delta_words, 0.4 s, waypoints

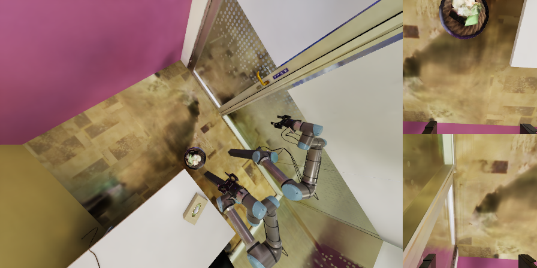R 926 828 219, -27 88 40, -77 5 -63, 88. L 401 824 -238, -31 87 37, -76 0 -64, 88. Camera 1909, 29 95 9, 96 -29 0

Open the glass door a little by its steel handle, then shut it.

R left 63 up 12 away 153 tipaway 16 cw 1 tipright 12 close 14
